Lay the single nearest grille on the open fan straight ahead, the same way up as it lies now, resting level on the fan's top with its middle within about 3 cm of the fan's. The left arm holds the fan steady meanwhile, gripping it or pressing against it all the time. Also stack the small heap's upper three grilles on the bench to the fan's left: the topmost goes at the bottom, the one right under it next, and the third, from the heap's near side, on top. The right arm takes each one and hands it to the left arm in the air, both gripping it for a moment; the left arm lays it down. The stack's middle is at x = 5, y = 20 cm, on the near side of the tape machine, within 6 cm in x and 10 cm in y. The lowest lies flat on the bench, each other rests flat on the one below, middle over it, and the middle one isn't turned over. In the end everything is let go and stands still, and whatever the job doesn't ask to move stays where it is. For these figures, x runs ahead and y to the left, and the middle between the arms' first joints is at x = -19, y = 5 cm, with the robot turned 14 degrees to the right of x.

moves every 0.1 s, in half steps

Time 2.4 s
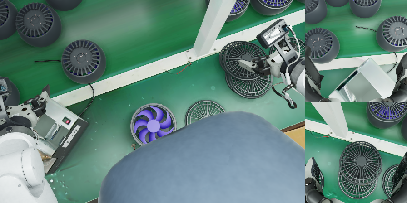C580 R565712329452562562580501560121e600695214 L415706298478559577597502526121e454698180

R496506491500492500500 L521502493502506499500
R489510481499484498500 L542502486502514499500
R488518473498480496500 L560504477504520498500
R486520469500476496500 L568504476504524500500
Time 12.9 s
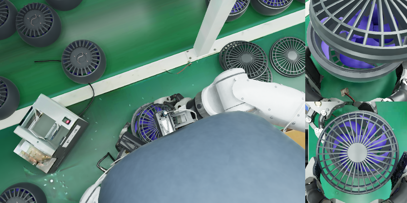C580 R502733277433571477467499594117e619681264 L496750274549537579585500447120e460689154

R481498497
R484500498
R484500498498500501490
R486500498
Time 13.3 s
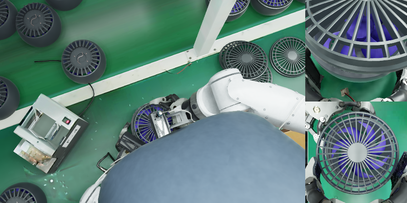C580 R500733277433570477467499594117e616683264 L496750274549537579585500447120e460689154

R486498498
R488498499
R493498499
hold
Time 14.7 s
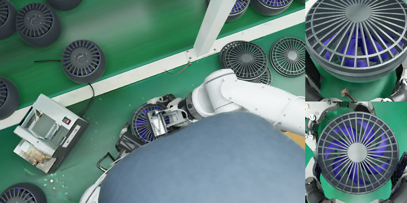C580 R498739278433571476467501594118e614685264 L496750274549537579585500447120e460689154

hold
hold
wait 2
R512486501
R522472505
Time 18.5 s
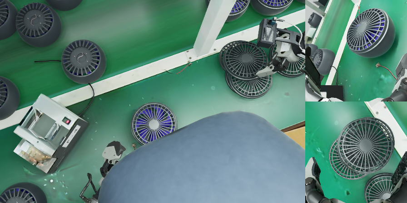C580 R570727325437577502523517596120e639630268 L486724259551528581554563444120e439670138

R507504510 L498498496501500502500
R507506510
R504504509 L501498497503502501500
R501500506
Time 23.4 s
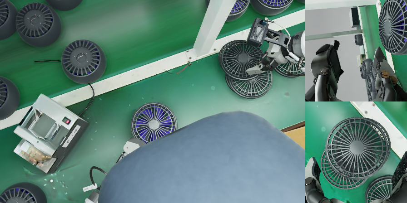C580 R568734329442580513537512592120e639636267 L490714265553518583491598485051e418668152

R499528494
R496524495
R496524500
R495520498
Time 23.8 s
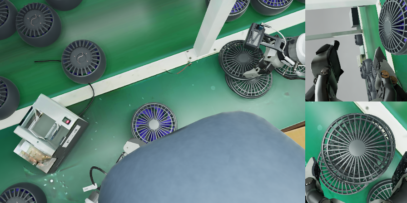C580 R567739328442581513538512592120e639641266 L490714265553518583491598485051e418668152

R496516500
R496516500
R496514500
R496508500
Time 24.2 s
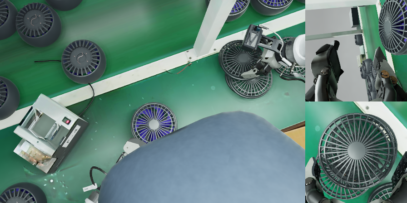C580 R567742328442580513538512592120e639645266 L490714265553518583491598485051e418668152

R497510499
R496512500
R496514500
R496510500
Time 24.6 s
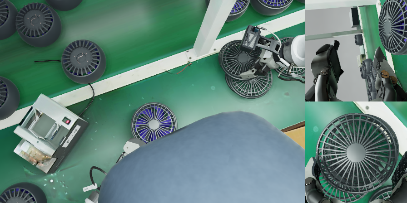C580 R566743328442580513538512592120e638647265 L490714265553518583491598485051e418668152

R499506498
hold
R501502497499500498492
R499502498499500498492
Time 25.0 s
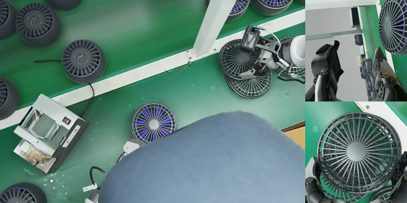C580 R566744328442581513538512592116e638647265 L490714265553518583491598485051e418668152

R499502498500500500484
R499502498500500500484
R501502497500500500484
R502504495497500499484
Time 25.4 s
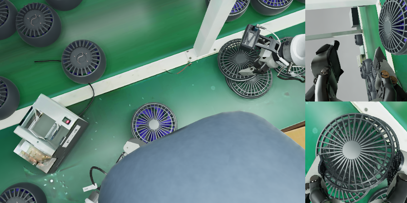C580 R565743329442580514538512592102e638647265 L490714265553518583491598485051e418668152

R501506493497500499487
R501508493497500499491
R501508493497498499493
R502508490497498499493
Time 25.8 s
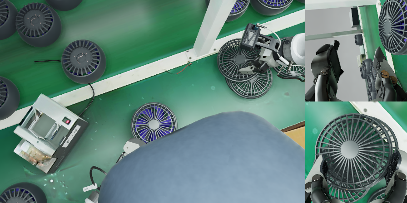C580 R565743329442580514538512592097e638647265 L490714265553518583491598485051e418668152

R502508490499500498493
R502510490499500498504
R502510490
R502510490
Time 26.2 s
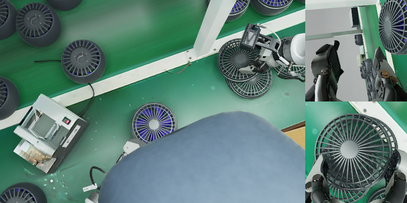C580 R565743330442580515538511592096e638647265 L490714265553518583491598485051e418668152

R502510490
R502510490
R502510490
R502510490
R502508490
R502508490
R502508490
R502508490
R502508490
R502508490
R502508490
R502508490
R501498493497498499514
R502490495497498499509
R505472496498500501513
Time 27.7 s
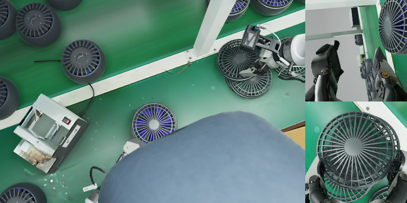C580 R566742328442580513538513592106e639645266 L490714265553518583491598485051e418668152

R507456501500500500506
R512450501502500499510
R513446499502500499507
R514456496501500497507
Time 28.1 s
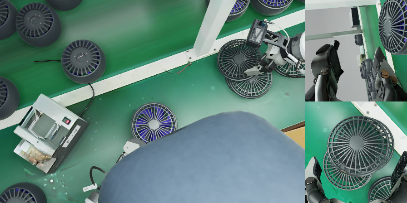C580 R567732328442580513538513591117e640634267 L490714265553518583491598485051e418668152

R512468497
R506484499
R503494501
hold
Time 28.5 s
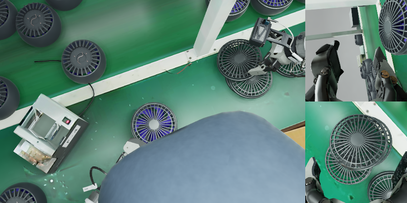C580 R568730327443581513538512592120e639629267 L490714265553518583491598485051e418668152

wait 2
R497498497505500496495
R494498492510500489495
R489500481517498479486
R486500473522498475489
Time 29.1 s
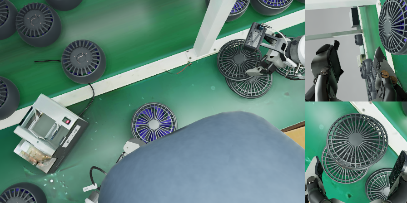C580 R567730327452585522540499592109e639625267 L490714265553518583491598485051e418668152

R483500466523498472484
R484500465523500472488
R481500467521500473484
R481502467521498473487
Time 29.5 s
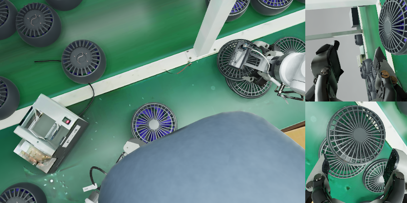C580 R566730322472588538538474589089e639626267 L490714265553518583491598485051e418668152

R473500468522498477484
R472500467521500478487
R472500467521502478484
R470500467521502478486
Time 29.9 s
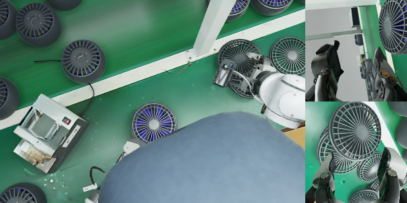C580 R564729317490584554529451582068e639643265 L490714265553518583491598485051e418668152

R469502466521502478484
R469504466520502480486
R468506468520502480484
R473508470521500478486
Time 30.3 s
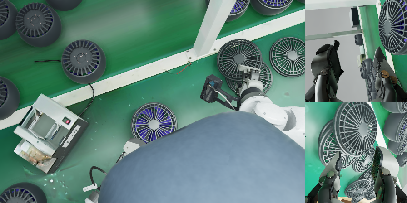C580 R561729312506573568519433571047e633667256 L490714265553518583491598485051e418668152

R474514472520502476484
R480516474520502476486e422630331
R496536462514510478487
R495538469517508475492
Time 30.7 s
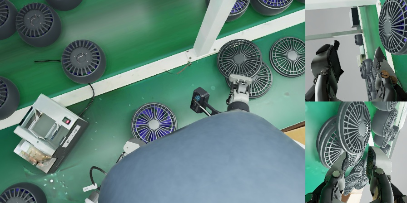C580 R558731310519557580505418558028e621687236 L490714265553518583491598485051e418668152

R493536485519504474500e442542439
R494542487514502478500
R497536493510502482500
R497526499509502487500e466516465
